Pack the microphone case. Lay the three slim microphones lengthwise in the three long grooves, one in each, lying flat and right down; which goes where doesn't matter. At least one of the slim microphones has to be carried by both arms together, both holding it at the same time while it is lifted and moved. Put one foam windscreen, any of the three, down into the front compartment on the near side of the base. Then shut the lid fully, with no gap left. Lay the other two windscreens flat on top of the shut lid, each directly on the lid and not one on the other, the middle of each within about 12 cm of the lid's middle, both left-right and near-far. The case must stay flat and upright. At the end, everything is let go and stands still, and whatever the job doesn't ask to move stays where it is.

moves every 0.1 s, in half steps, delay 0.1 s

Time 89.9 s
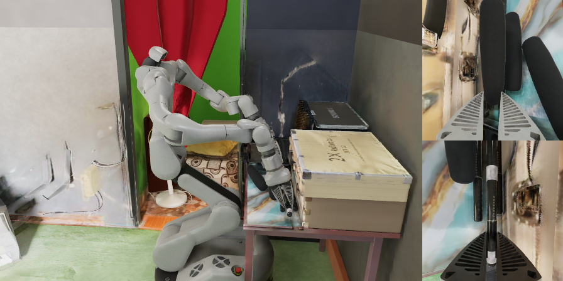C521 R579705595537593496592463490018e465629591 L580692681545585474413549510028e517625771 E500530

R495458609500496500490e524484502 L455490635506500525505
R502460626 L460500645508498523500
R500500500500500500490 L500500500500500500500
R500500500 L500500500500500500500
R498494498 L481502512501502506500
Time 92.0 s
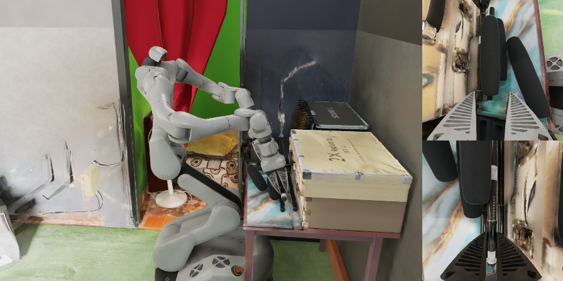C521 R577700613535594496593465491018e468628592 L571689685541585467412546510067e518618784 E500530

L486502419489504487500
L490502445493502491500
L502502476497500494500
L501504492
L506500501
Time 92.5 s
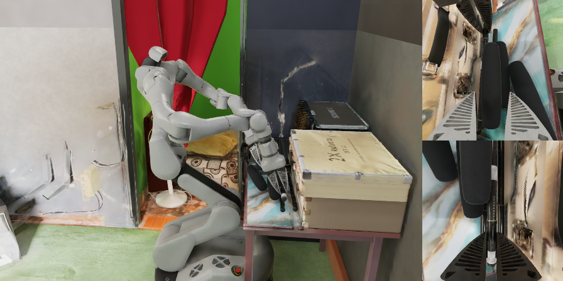C521 R577700613535594496593465491018e468628592 L569689670546579460416554509067e517625776 E500530

L506498501
L506498501
L506498501
L504498502
hold
hold
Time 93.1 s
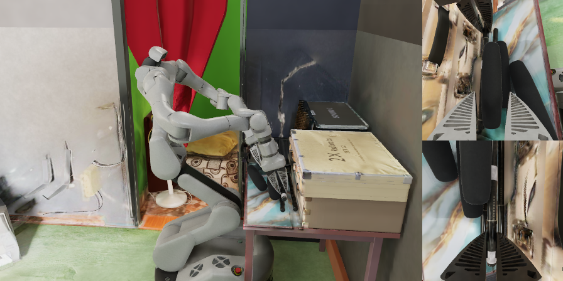C521 R577700613535594496593465491018e468628592 L569689670547579460417554509067e516626775 E500530

hold
L513520493
L527538485
L524544481
L514540482
L505528485e485528487
L499516490e485524491
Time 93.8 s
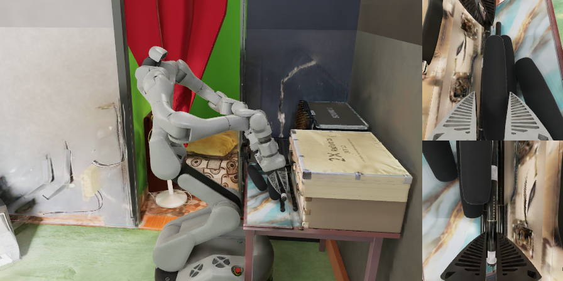C521 R577700613535594496593465491018e468628592 L575696667549578460417556508067e515630773 E500530

L493512495498500502463
L494506497498500502463
L498502498500500502482
L500498498500500500487
L498498498500500500487
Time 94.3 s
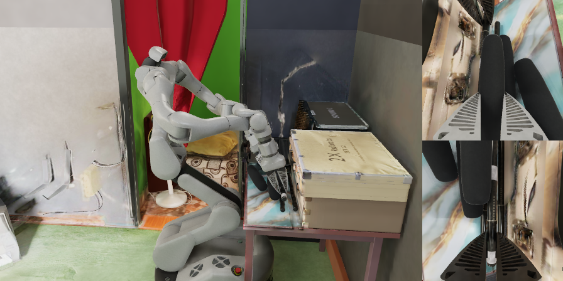C521 R577700613535594496593465491018e468628592 L575698666548578460417555508044e513632772 E500530

L498500500500500500487
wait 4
L493474509501502512490
R500500502 L488446517502502522490
R502494520 L498440562502502524490
R504492536498498498490e516484498 L498456605503502526490
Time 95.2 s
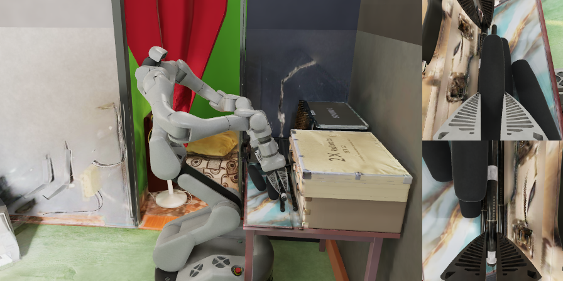C521 R577700613535594496593465491018e469628592 L572693670538583460411545510044e516626775 E500530

R506488556e524480502 L498482637504502524490
R518470557 L499494649506502521490e480438617
R522474582 L493506653506502521490e469436616
R515488607 L510496658505500514490
R518492635e573494551 L505500648503500512490
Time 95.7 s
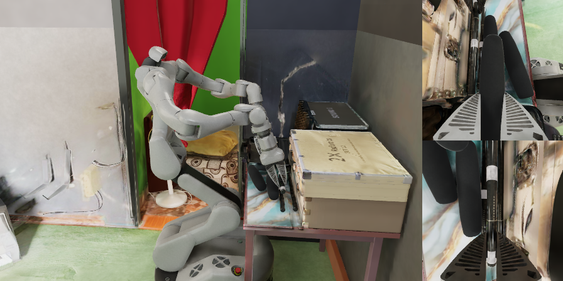C521 R578698628535593494593464492018e477626597 L570689702519591463404525513044e512613799 E500530

R523492648e585486564 L494508641503500512490
R537478651504498498490 L491512628501500508490e443446576
R535484653 L494512617501498506490e446440566
R526496656 L506500616
R524496656500500500490e574478617 L505500608502498500490
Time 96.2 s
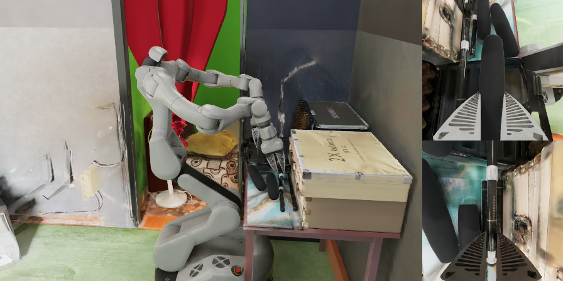C521 R582698663535594496593465492018e495626615 L569691733512592464403518514044e499602818 E500530

R524498656e567470628 L499506607500500504490
R531486654502502498490 L496506605
R525492654 L496506605
R518500657 L494506605500498504490
R514502639e503476646 L497504593
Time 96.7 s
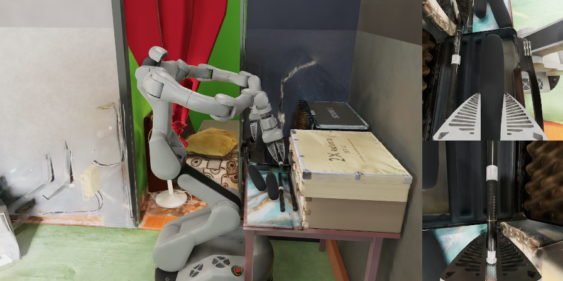C521 R588699699534594495593466489018e507622647 L568692759510593465402516515044e487595827 E500530

R510500624500498502490e489470636 L498502579
R515494585 L497500553
R506496560 L499498534
R499500530 L499498514
R497498514 L500498504
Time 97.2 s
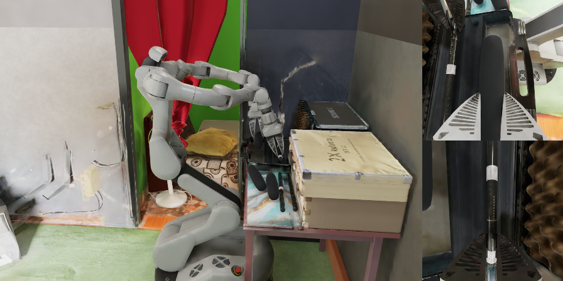C521 R591699721533594495594467490018e505618673 L568693774509593465402515514044e482592829 E500530

R501498506 L500496498
R500498504 L500496498
R501500506 L500496496
R501500506 L502496496
R500498504 L502496498
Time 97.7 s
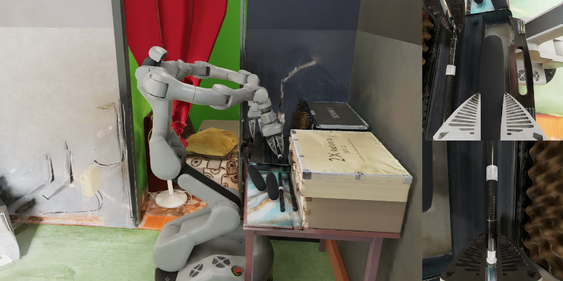C521 R591699722533594495594467490018e505618674 L567693774509593465402515514044e482592829 E500530

hold
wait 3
R498508498 L495520494500500502490
R495516494502500502490 L493540491500498504490
R493520495 L493556493
R496518496 L498560500
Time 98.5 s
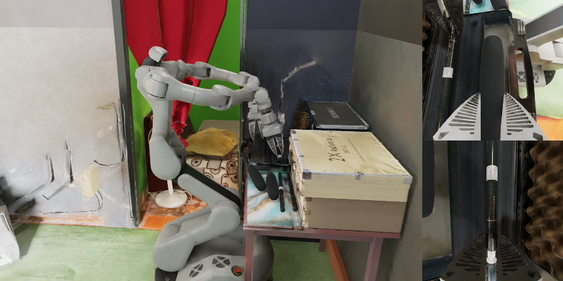C521 R591700721533594496594467490018e505619673 L567697773508593464402513513044e483593829 E500530

R496514500 L498550502
R498512500 L498538502
R498512500 L498524504
R498512500 L498518504
R498508500500500500514 L500510504502500498514
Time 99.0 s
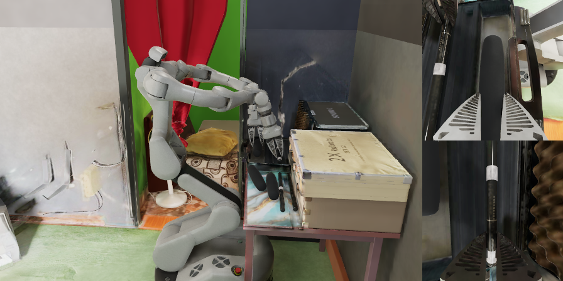C521 R590703721532595496594467490018e504620673 L566706772508593464402513513044e485597828 E500530

R498504500500500500510e504496496 L500508502502500498514
R498502500500500500509e504494496 L498506504502500500511
R501500494 L498504504
R499502494 L500504504
R498504496 L500504504
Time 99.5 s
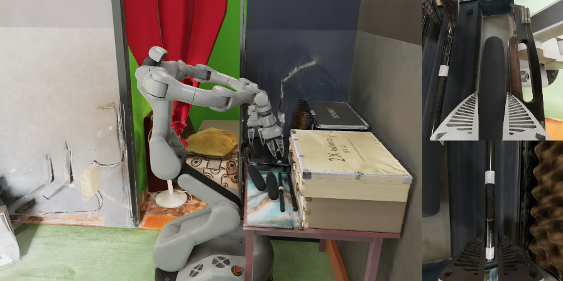C521 R590703722533594497594467490026e504620673 L567706772508593464402514512055e485597828 E500530

R498504498 L498504502
hold
hold
hold
hold
